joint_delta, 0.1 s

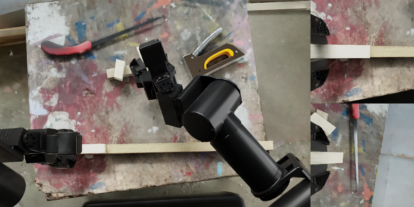R joints -22 -9 38 -97 -45 54 -38, 514 23 82, 67 22 -71, 31 -95 0, 21. L joints 5 57 -26 -123 -20 34 -68, 286 234 48, -1 -31 -95, -100 4 -1, 25. Camera 200 16 1018, 20 -1 -98, -7 -100 0

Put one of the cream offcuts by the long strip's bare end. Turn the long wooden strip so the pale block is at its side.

R500499502497498502498479 L500500500500500499500475
